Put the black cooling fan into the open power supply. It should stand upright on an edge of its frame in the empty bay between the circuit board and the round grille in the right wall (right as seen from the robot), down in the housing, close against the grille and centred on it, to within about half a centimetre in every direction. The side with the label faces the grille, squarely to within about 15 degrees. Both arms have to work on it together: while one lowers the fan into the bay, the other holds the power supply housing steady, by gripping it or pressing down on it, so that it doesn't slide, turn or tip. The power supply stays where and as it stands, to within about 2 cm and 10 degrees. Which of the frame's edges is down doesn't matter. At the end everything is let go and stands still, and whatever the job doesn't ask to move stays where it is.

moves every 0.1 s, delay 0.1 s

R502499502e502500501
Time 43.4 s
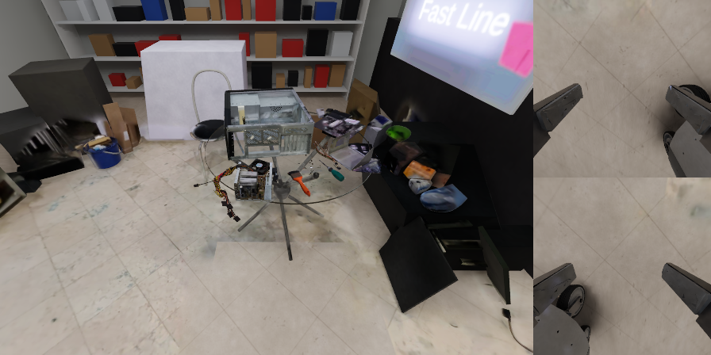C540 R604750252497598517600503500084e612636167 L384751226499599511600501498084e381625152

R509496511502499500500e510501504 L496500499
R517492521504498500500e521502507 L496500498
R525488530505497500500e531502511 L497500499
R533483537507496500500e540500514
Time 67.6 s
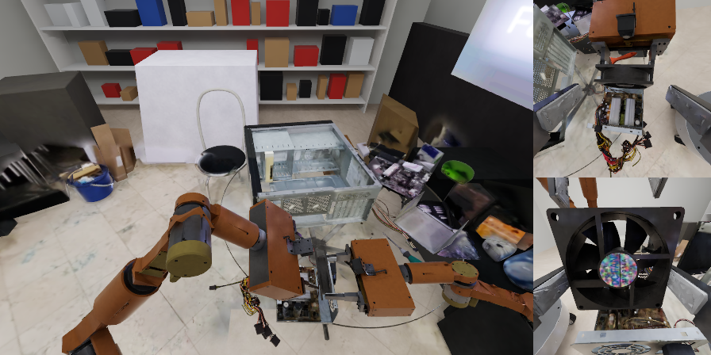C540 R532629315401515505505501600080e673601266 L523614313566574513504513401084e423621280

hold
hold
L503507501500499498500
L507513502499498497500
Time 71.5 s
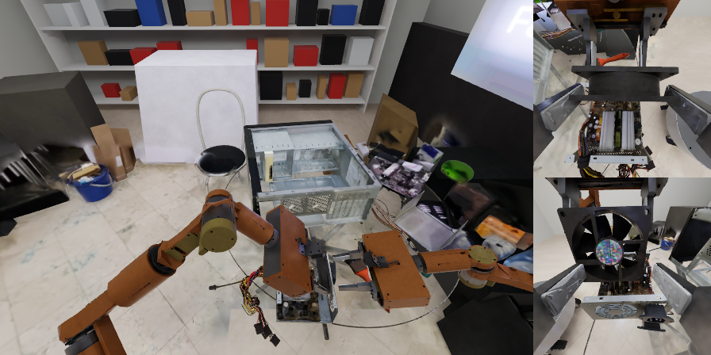C540 R541631319407537503504503600047e677588272 L530625315568574498496500400079e420619284

R503508525502499479468 L500505500
R498508524502498484476 L500505500
R492511519501499492483 L500505500
R489514516501500498489 L500504500500500501500
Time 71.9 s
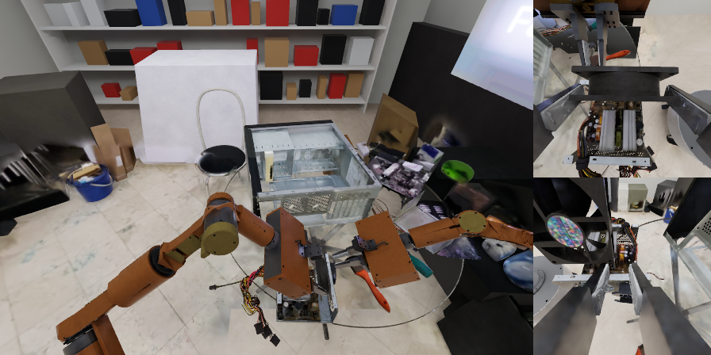C540 R542635329418558504505499600009e673578283 L531626315568574498497501400079e419619284

R491514509500500500492 L500503500
R495510505 L500502500
R498509502e496501503 L500502500
R499510501e498501502 L500502500
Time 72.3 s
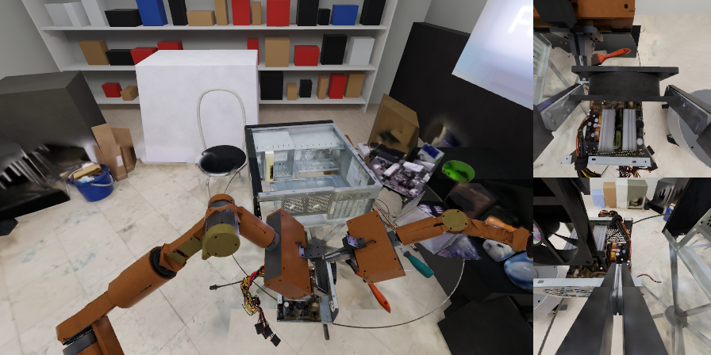C540 R540641332419558504504499600000e669581285 L531627315567574498497501400079e419619284

R499509500 L500502500
R499508500
R500506500 Le496497504
R500505500 Le496497504
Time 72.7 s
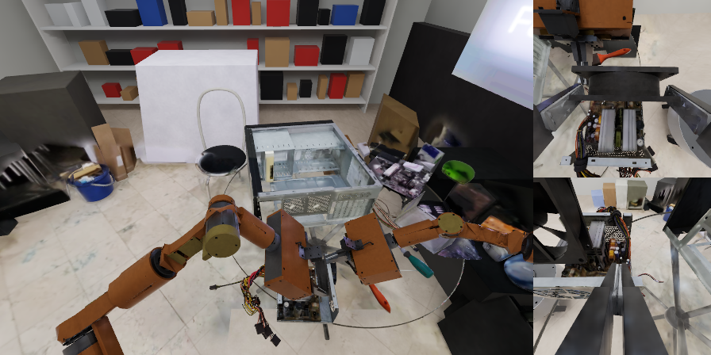C540 R539642332418557504505499600000e668582286 L531628315567574498496501400079e419619284

R501503500
R501502499
hold
hold
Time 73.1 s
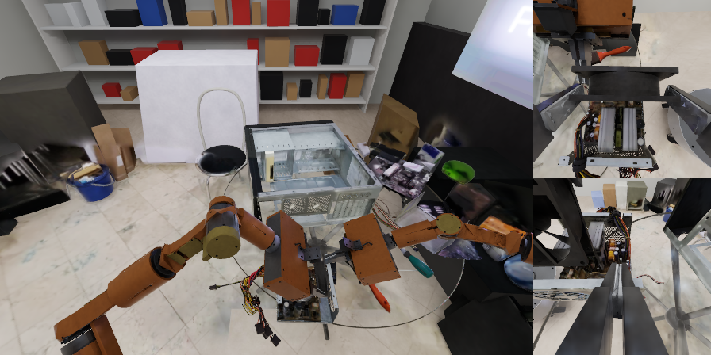C540 R539643332418557504505499600000e668582286 L530629315567574498497501400079e418619284

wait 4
R500502500 L502506500
R500503500 L504513499
R501503499 L506519499499499501500
R501503499 L507525498
R500502499 L507523498
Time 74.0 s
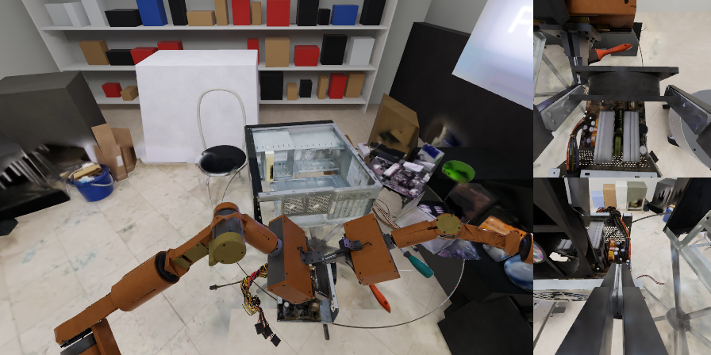C540 R538643332418557504505499600000e668583286 L533635315566575499498500400079e418621282

R501502499 L505521498
R501502500 L504519499
R500502500 L504519499
R501502499 L503515500500500502500
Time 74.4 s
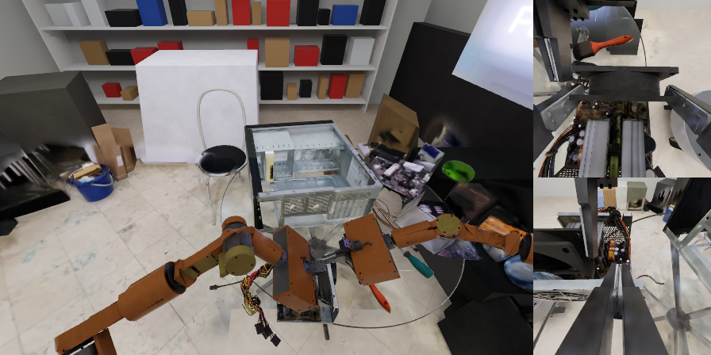C540 R538643332418557504505499600000e668583286 L535643315566575499498500400079e419623280

R501502499 L502511501500501503500
R500502499 L502510500500501504500
R501502499 L502509500500500504500
R501502500 L502507500500500504500
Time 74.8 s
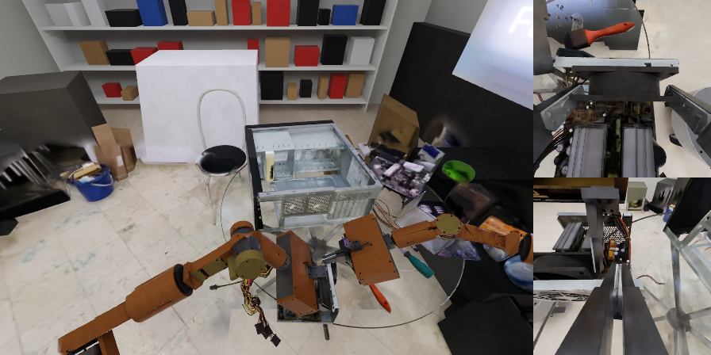C540 R538643332418557504505499600000e668583286 L536648315562578498497500400079e421622280

R501502500 L502505500500500504500e502493508
R501502499 L502503500500500504500e503491509
R501503499 L502502501501500504500
R500502499 L502501500501500505500
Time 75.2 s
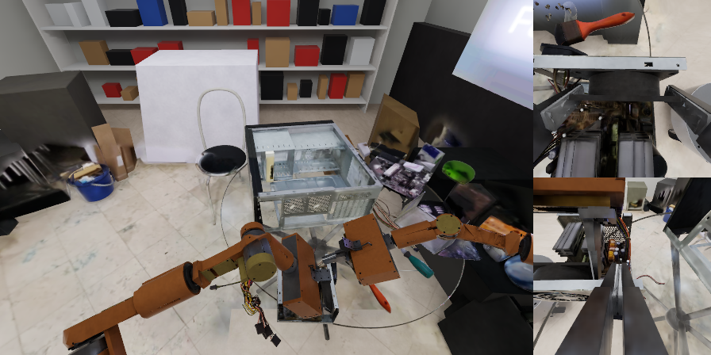C540 R538643332418556504505499600000e668583286 L536650315557582498497500400079e423619282

L502500500500500505500
R501502499 L502500500500500504500
R501502499 L502500501500500503500
R501502499 Le501491508
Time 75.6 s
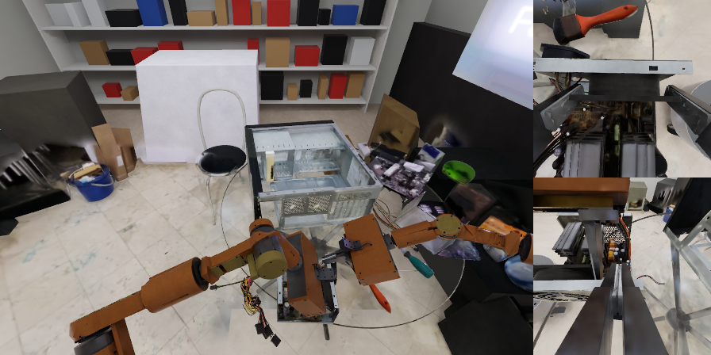C540 R538643332418557504505499600000e668583286 L537650315552585498497500400079e426616284

R501502500 L501500500500500502500e499492509
R500502500
R500502499
R501502499
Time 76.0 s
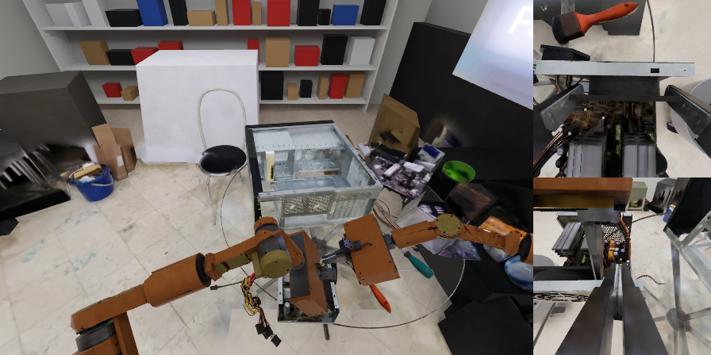C540 R538643332418557504505499600000e668583286 L537650315551586499497500400079e427614286

R501502499
R501502499
R501502499
R501502500
hold
R500502499 L501501499
R500502499 L502502497
R501502500 L501502498
R501502499
L500500500500500499514
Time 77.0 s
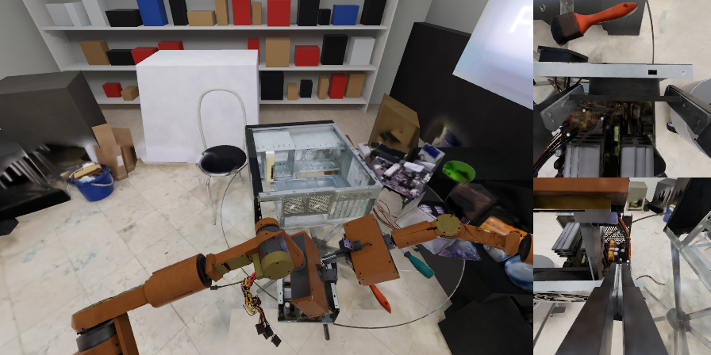C540 R538643332418557504505499600000e668583286 L538650314551586498497500400079e427614286

L500500500500500499505e495497505
L498499501e494495507
L495496505
L493496503
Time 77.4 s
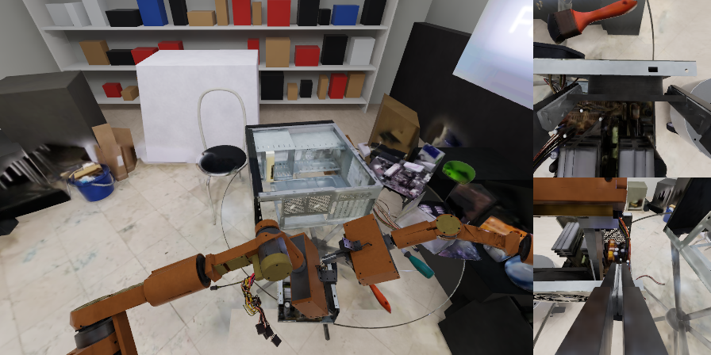C540 R538643332418557504505499600000e668583286 L537651315551586498497500400083e425614287

L491497499500499501500
R500496500 L491497499
R499490501 L492495500
R503479500 L491486501
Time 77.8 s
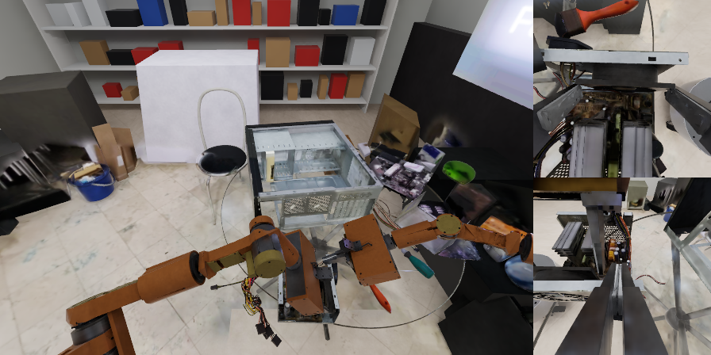C540 R539643332418558504504500600000e669581286 L534648315550586499498500400083e423613288

R506469500 L490479501
R513470500 L488471501
R519474501 L486466501
R517482500 L489470501
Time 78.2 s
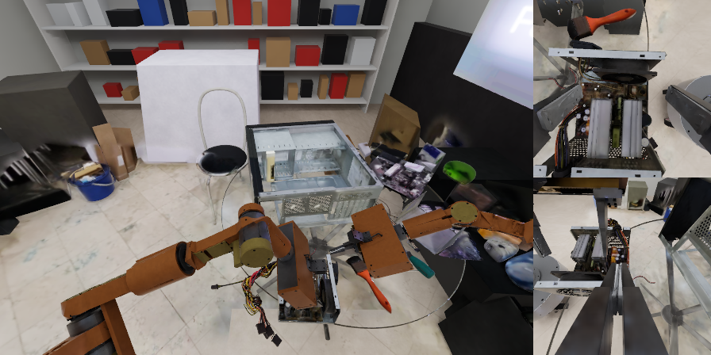C540 R544632332419558504504499600000e672575285 L529637315550587499498500400083e421611291

R512487500 L491478500
R508491500 L494486500
R505494500 L497491500
R503496500 L498494500
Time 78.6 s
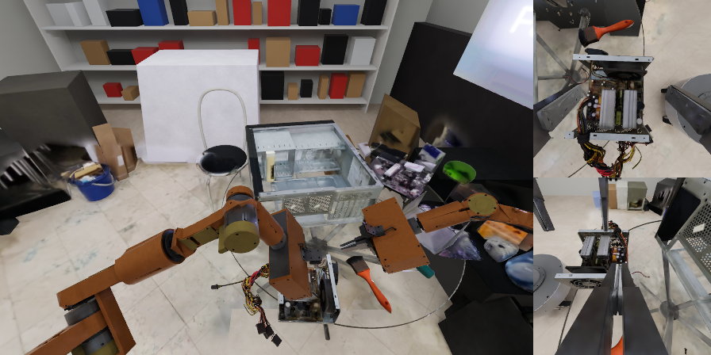C540 R548628332419558504504499600000e676571283 L526631316550587499498500400083e419608293

R502497500e502493500 L498496499
R501499500 L499498499
hold
hold
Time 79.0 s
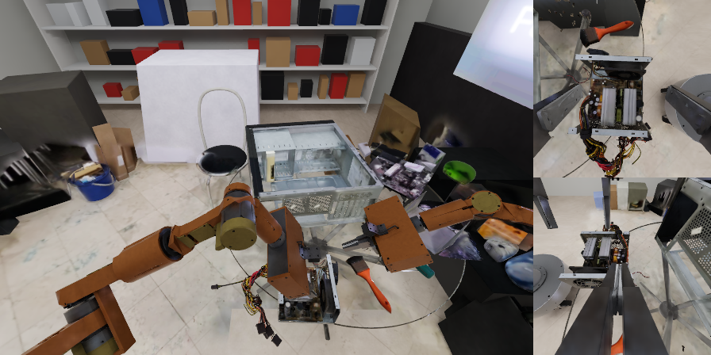C540 R548626331419558503504499600000e676570283 L526630315550586499498500400083e419608294

hold
hold
hold
hold
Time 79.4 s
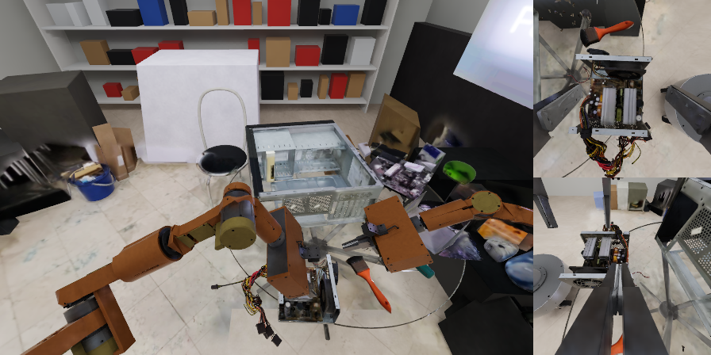C540 R548626331419558503504499600000e676570283 L525629316550586499498500400083e419608294

hold
hold
hold
hold
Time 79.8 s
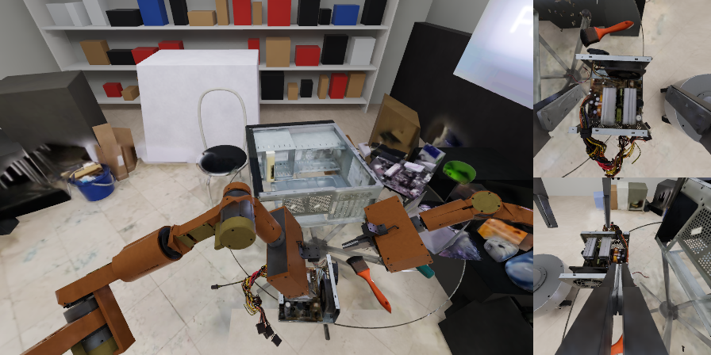C540 R548626331419558503504499600000e676570283 L525629316550586499498500400083e419608294

hold
hold
hold
hold
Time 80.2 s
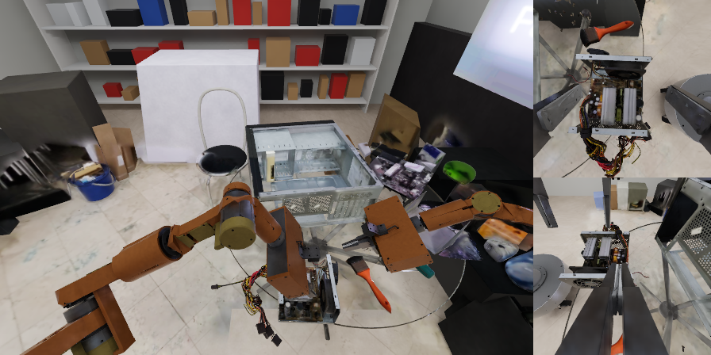C540 R548626331419558503504499600000e676570283 L525629316550586499498500400083e419608294

done
